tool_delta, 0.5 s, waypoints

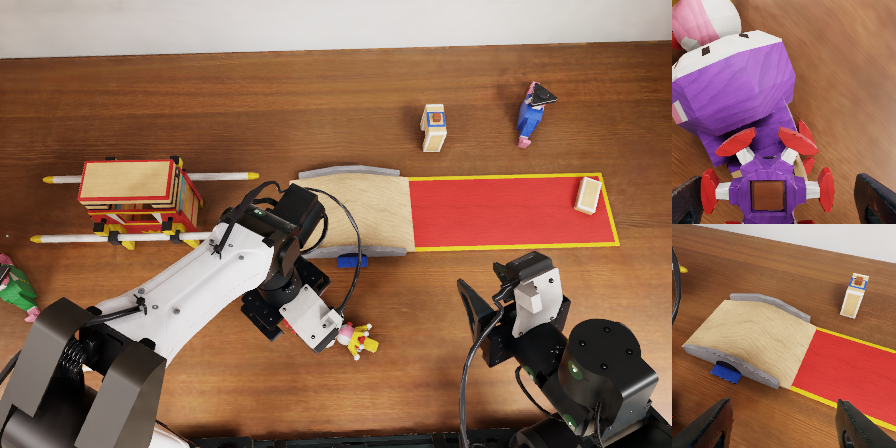R 184 578 151, -37 43 82, 91 0 42, 51. L -61 737 143, 14 97 -18, -70 -3 -72, 73. Camera 793, 0 93 36, 100 0 0

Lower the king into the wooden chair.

R500491505504495496531 L477509437520494452501
